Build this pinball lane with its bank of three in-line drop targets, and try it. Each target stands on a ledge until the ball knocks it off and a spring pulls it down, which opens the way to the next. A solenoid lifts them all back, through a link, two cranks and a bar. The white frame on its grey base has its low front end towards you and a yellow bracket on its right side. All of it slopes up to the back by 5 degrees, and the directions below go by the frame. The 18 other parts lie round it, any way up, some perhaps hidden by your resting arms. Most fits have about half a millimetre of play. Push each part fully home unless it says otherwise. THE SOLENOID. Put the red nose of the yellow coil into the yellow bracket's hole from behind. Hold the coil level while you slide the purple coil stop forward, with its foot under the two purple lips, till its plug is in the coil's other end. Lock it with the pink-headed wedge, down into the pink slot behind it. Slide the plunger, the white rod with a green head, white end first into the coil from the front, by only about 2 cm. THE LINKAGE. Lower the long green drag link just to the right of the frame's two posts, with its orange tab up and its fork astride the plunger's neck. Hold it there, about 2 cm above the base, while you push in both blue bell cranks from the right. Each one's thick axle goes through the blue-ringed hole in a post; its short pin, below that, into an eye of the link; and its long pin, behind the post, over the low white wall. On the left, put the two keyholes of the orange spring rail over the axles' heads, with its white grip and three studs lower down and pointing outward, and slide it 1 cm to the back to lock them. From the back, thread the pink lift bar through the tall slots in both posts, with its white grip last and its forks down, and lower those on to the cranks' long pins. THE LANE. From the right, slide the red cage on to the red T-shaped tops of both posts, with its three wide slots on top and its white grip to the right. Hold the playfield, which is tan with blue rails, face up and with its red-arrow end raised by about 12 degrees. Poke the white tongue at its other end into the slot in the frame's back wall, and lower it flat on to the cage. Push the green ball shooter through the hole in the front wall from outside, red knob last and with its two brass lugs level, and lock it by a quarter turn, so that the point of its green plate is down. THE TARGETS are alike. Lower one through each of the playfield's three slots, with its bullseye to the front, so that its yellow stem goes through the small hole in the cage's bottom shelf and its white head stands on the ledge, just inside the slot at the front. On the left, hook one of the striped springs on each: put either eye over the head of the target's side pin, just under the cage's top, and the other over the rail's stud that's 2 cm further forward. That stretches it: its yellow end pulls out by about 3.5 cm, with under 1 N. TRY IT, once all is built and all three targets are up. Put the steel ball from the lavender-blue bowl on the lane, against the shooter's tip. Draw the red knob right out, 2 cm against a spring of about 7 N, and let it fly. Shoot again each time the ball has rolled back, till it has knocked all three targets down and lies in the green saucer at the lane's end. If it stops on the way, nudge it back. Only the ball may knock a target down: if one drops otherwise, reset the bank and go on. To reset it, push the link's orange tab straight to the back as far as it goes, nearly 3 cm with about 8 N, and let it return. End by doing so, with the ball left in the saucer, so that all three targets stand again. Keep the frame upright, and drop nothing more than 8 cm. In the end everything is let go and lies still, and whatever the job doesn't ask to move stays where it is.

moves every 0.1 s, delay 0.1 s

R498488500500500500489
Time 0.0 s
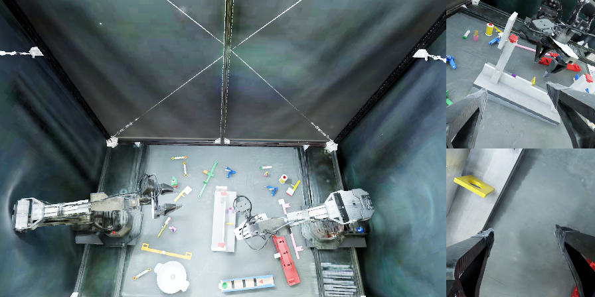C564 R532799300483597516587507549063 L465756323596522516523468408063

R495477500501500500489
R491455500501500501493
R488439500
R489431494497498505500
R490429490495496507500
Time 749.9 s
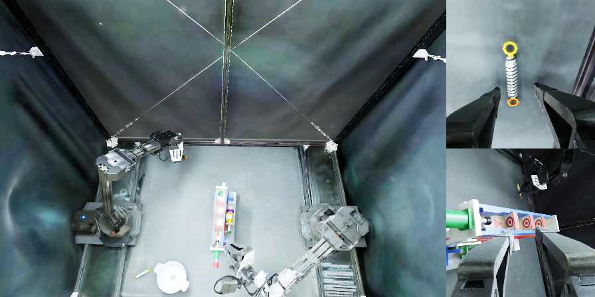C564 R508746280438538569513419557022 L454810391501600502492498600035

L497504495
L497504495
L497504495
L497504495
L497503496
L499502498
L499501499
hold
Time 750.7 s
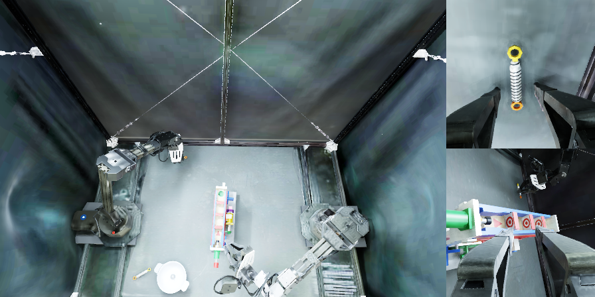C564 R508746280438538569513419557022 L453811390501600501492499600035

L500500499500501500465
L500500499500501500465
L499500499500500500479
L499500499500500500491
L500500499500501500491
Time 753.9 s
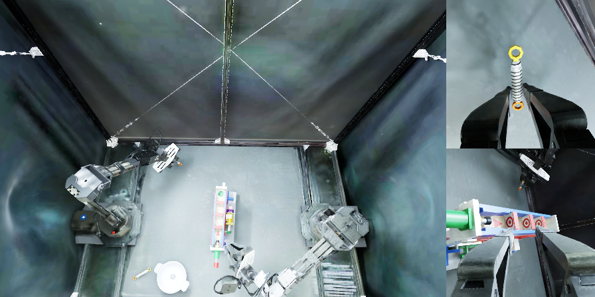C564 R508746280438538569513419557022 L449803381530590533566456561010

L512494494516517499491
L513493492516517499491
L514493491516518499491
L516492489516518499491
L518491488516518498491
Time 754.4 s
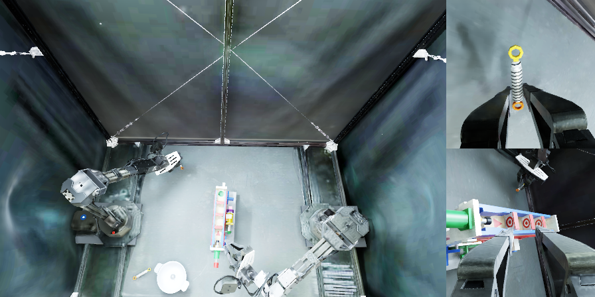C564 R508746280438538569513419557022 L454802377541580543579445527010

L519491485516518498491
L520491484515518497491
L520490482515518497491
L520490480515518496491
L520489477514518495491
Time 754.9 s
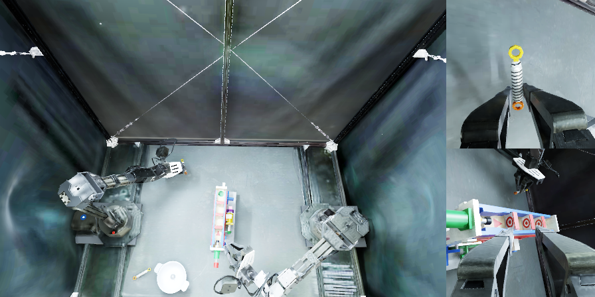C564 R508746280438538569513419557022 L460800371554571546581441496010

L520489476513518495491
L520489474513519495491
L520488472513520495491
L520488470513520494491
L520487468513520493491
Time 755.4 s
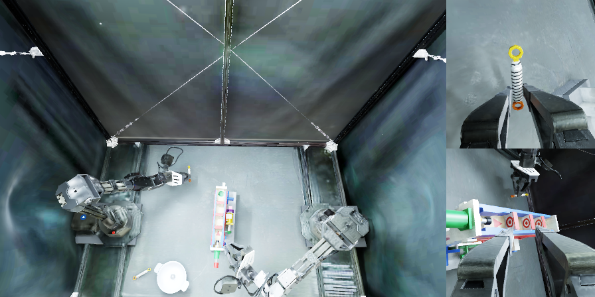C564 R508746280438538569513419557022 L468796359571557540570440461010

L520487467513519493491
L519487466513519493491
L518487465512519492491
L518487464512519492491
L518488464512518491491
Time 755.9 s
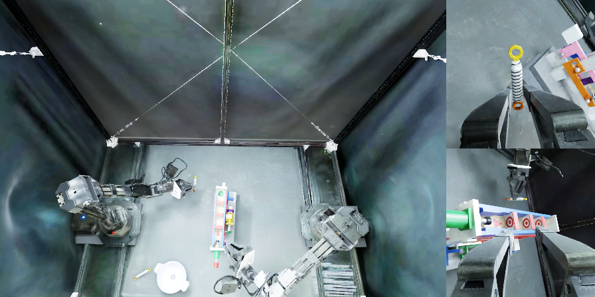C564 R508746280438538569513419557022 L475791346585545528551444435010

L518488463512518491491
L518489463512517491491
L518489463512517491491
L520490464513516490491
L522490465514514490491
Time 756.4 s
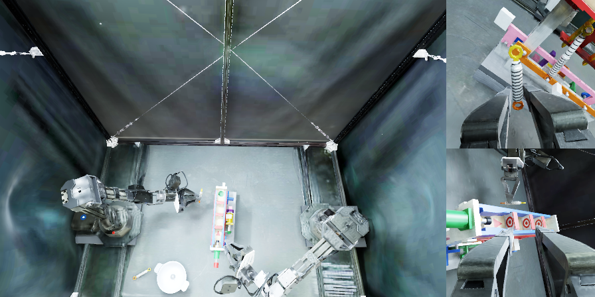C564 R508746280438538569513419557022 L484785329596527510521455413010

L524490466514513489491
L524489469514511488491
L519490480510507490491
L517491483508505491491
L516492484508504492491
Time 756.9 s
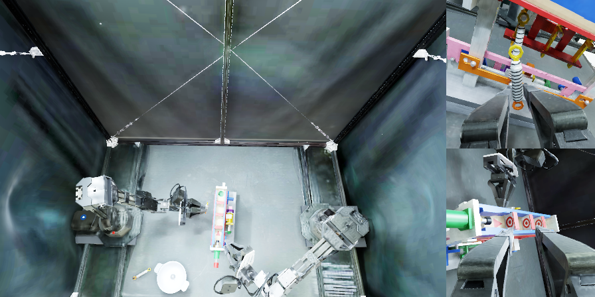C564 R508746280438538569513419557022 L491782318599515499504470405010

L516492482508504492491
L512493489505503494491
L510494491505502494491
L509495492505502495491
L509494491505502495491
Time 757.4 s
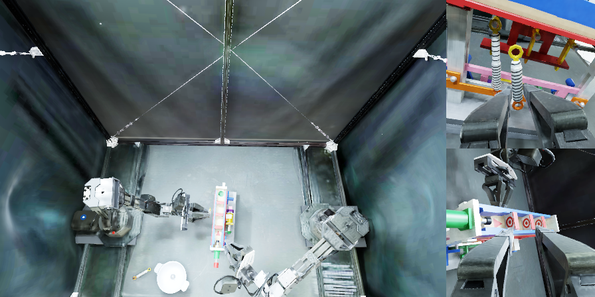C564 R508746280438538569513419557022 L494781313600508496497480402010

L509495491504502495491
L508496494503501496491
L508496494503501496491
L508495493503501496491
L507496492503502496491
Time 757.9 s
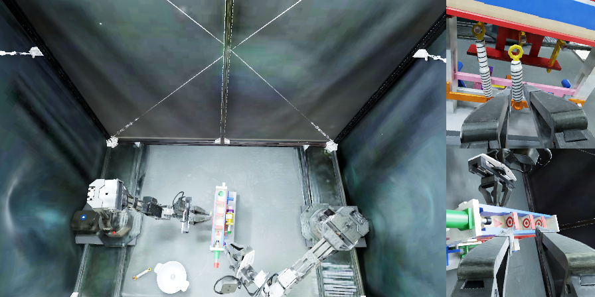C564 R508746280438538569513419557022 L496780310600505494494485401010

L506496494502501496491
L506496498501501497491
L505496498
L505497500
L505497500
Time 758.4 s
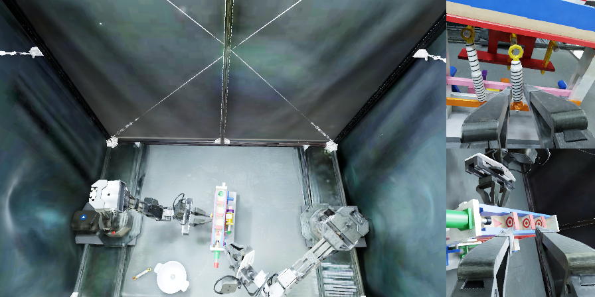C564 R508746280438538569513419557022 L496779308600503492492488401010

L505496500
L504497500
L504497500
L505496501
L504497500
L504497501
L504497500
L504497501
L504497500
L507497500
L509498501
L512497501
L512498501
L509498501
L507498500
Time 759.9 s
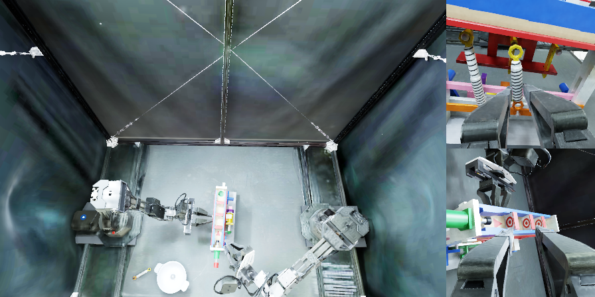C564 R508746280438538569513419557022 L498779308600502492492488401010

L505497500
L505497500
L505498501
L505497501
L505497501
L505497500
L505497500
L504497500
L504497501
L505497501
L504497501
L505497500
L505497500
L504497500
L504497501
L505497501
L505497501
L505497500
L504497500
L504497500
L504497501
L505497501
L505497501
L505497500
L504497500
L505497500
L505497501
L504497501
L504497501
L505497500
L505497500
L504497500
L504497500
L505496500
L505496501
L504496500
L504496500
L504496500
L505496500
L505496500
L504496500
L504496500
L505496500
L504496500
L504496500
L504496500
L504496500
L505496500
L504497500
L502498500
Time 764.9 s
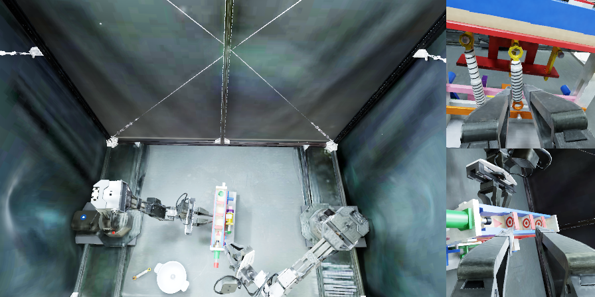C564 R508746280438538569513419557022 L500779308600502492492488401010

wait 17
L500501500
L500500499
hold
hold
hold
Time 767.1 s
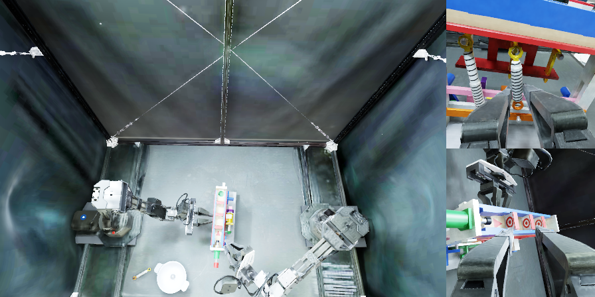C564 R508746280438538569513419557022 L500779308600501492492488401010

hold
L501500500
L503500499
L504500500
L505501500
L503501500
hold
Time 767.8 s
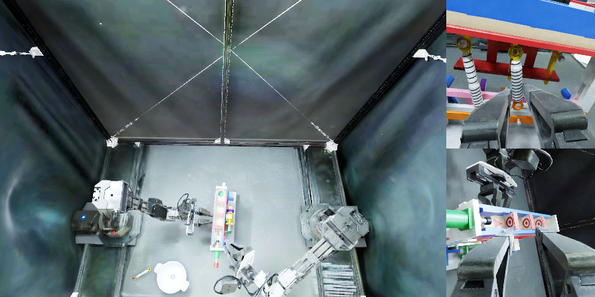C564 R508746280438538569513419557022 L501779308600501492492488401010

hold
hold
L502500500
L504500499500500499491
L504499499
L502499499
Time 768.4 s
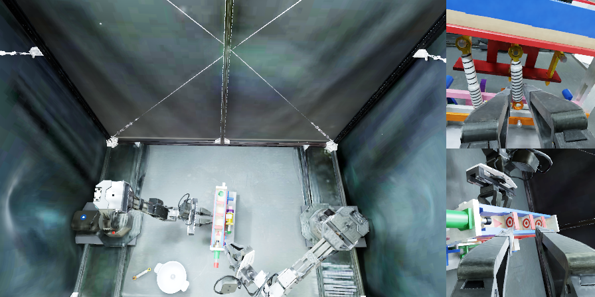C564 R508746280438538569513419557022 L502779308600501492492488401010

hold
hold
L500498499
L500498499
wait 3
L501500500
L502500500500499500491
L500502500501500503491
L498504500502500505491
L495504499503501509491
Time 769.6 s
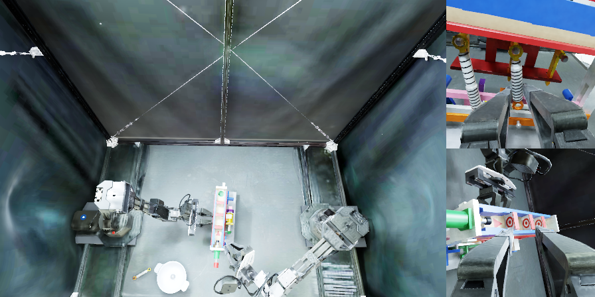C564 R508746280438538569513419557022 L503780307600503492493488401010

L492504500503501511491
L490506499503502512491
L489510499502502511491
L491512499501501507491
L492512499500501504491
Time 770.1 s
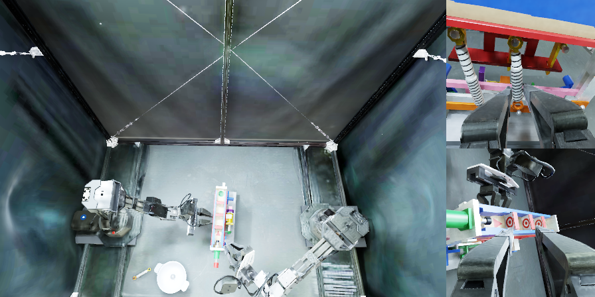C564 R508746280438538569513419557022 L501782307598517491493490401010

L493511499
L494511500
L495512499499500501491
L495514499
L495513498500500500491
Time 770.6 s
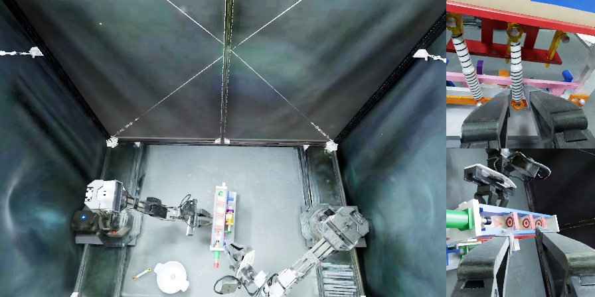C564 R508746280438538569513419557022 L500784307598517491492489401010

L495512499
L495508499
L495507499
L495506499
L495506499
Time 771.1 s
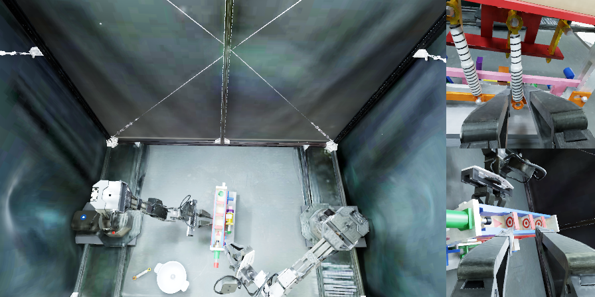C564 R508746280438538569513419557022 L500786307598515491493489401010

L495506499
L495506499
L495506499
L495506499
L495506499
L496505499
L497504499
L499502499
hold
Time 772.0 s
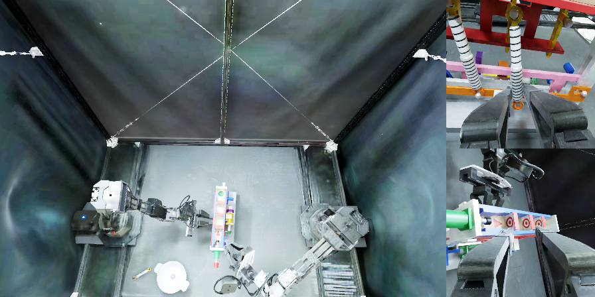C564 R508746280438538569513419557022 L499787307598517491493489401010

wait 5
L500500500500500497491
L500500499499499495491
L502500499499499494491
L504499498499500496491
L504499499
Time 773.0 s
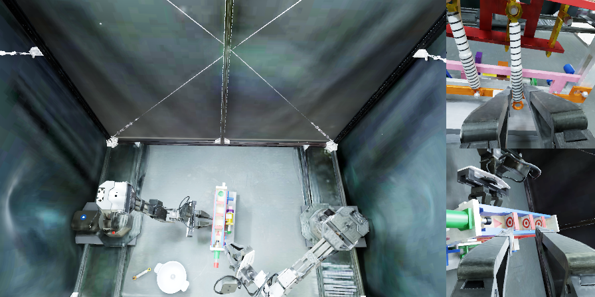C564 R508746280438538569513419557022 L500788306599513491493489401010

L503497500
L503496500
L503496500
L503496500
L503496500
L503495500
L503495500
L503495500
L503495500
L503495500
L503495500
L503496500
L502498500
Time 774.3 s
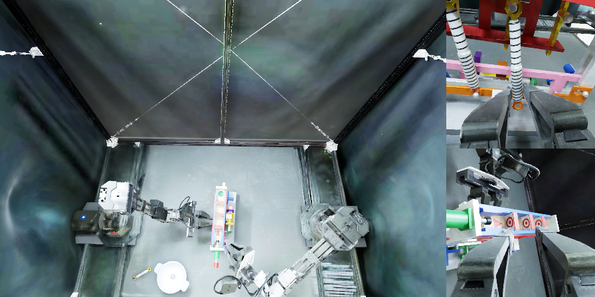C564 R508746280438538569513419557022 L500788306599512491493489401010

L501498501
L500498501
L500499501
hold
L502499500500499497491
L505498500500499494491
L506499500500499494491
L506499500500499494491
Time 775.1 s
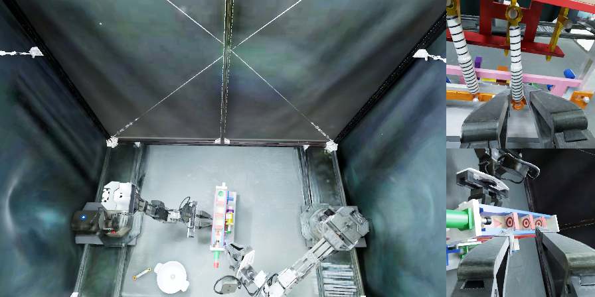C564 R508746280438538569513419557022 L501787306599507492493489401010

L504498500500500495491
L503499499
hold
hold
hold
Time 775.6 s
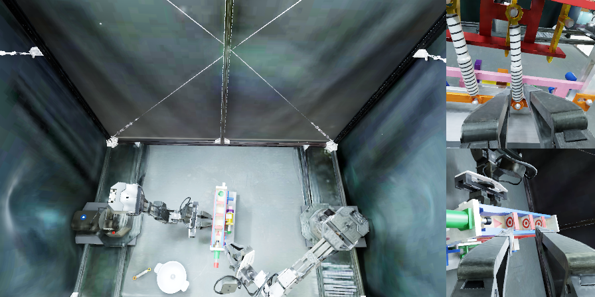C564 R508746280438538569513419557022 L502787306600503492493489401010

L501498501
hold
hold
L500500500501500501514
L500499500501500500512
L499498501500500500509
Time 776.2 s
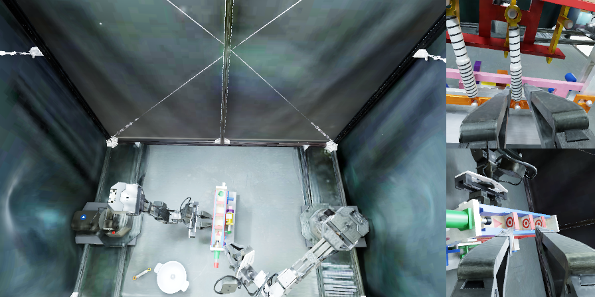C564 R508746280438538569513419557022 L503787306600503492492489401016

L499497502
L499497503
L499497504
L499497504
L499497504
L499497504
L499497504
L499498503
L499498503
L499498503
L499498504
L499498504
L494498504500499500515
L488497505500499500515
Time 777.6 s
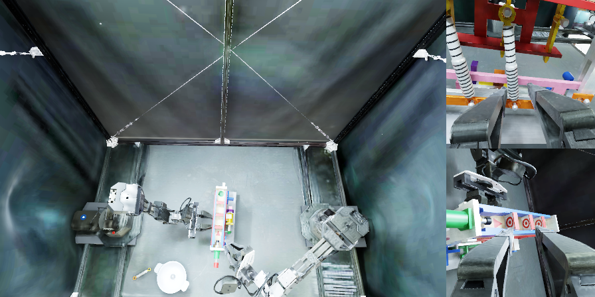C564 R508746280438538569513419557022 L502787305600503491491490401027

L479498506500499500508
L473498507
L474494510503495501500
L476489512507491502500
L482483510509487505500
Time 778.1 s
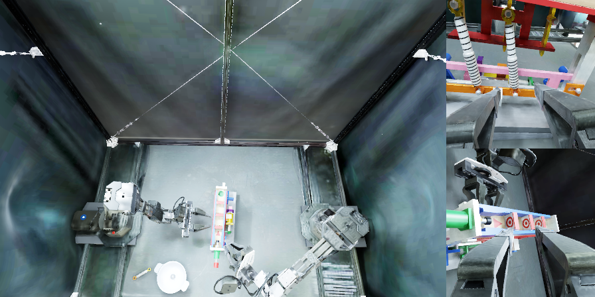C564 R508746280438538569513419557022 L495785307600503494494492400035

L487481507510485507500
L484482502505485510500
L480487499500486513500
L477494485493493515500
L476500473488499516500
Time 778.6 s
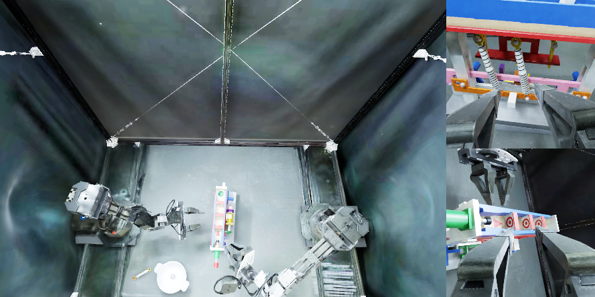C564 R508746280438538569513419557022 L488775307598516514514502401035

L483504479490501511500
L487505475490504509500
L489506471489506509500
L491505471490506508500
L493502468490508507500
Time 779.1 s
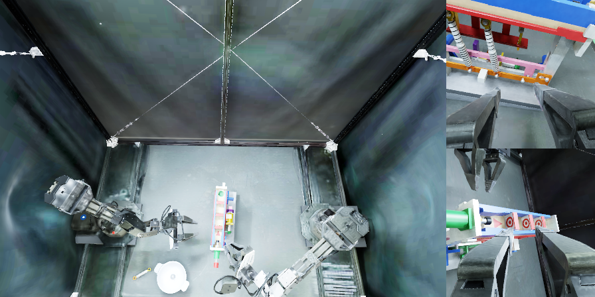C564 R508746280438538569513419557022 L482777294595532503508488401035

L493500464489509507500
L494499467490508506500
L493499466490509507500
L492499463489510508500
L493498467491509507500
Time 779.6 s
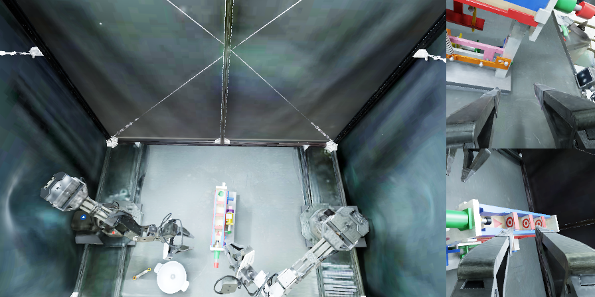C564 R508746280438538569513419557022 L479777281591540488498475403035

L492498466491509507500
L489499463490510508500
L490498466492509507500
L488498465493510508500
L487498463492510509500
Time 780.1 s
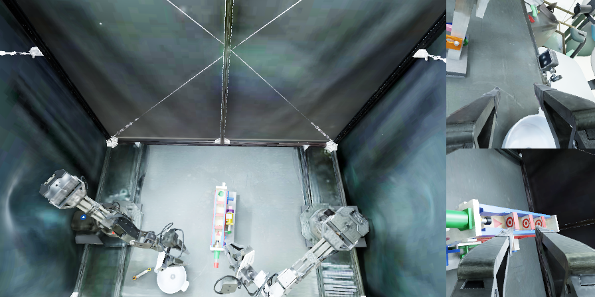C564 R508746280438538569513419557022 L474777267583547469488461409035

L488498468493509508500
L485499468494509510500
L482500466494510512500
L485500470495508510500
L482502470497508512500
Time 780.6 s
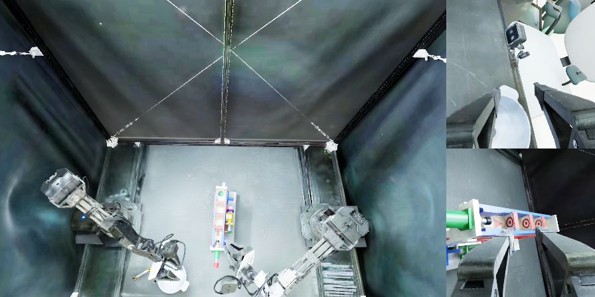C564 R508746280438538569513419557022 L468777252570554453482450415035

L479504469498508515500
L483505475499506513500
L481508479504506513500
L477510478507507515500
L473512481510506518500
